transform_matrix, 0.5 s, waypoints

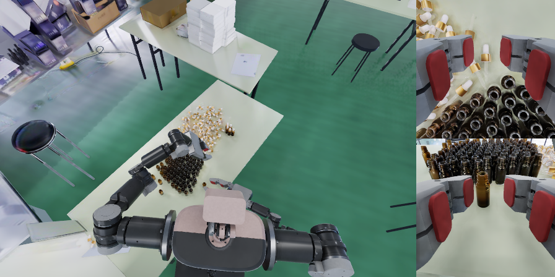R 336 56 47, 44 84 -32, 88 -47 -3, 47. L 534 75 72, 25 -37 -89, -93 -34 -12, 42. Camera -89 38 1300, 51 3 -86, 8 -100 1
right matrix: 0.174 0.881 0.439 0.336 0.270 -0.472 0.840 0.056 0.947 -0.028 -0.320 0.047; gripper: 0.047
left matrix: 0.256 -0.935 0.248 0.534 -0.865 -0.336 -0.374 0.075 0.433 -0.118 -0.894 0.072; gripper: 0.042

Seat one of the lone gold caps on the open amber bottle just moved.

right matrix: 0.172 0.885 0.433 0.330 0.273 -0.465 0.842 0.057 0.947 -0.027 -0.321 0.047
left matrix: 0.257 -0.934 0.247 0.534 -0.864 -0.336 -0.374 0.075 0.433 -0.117 -0.894 0.071; gripper: 0.048
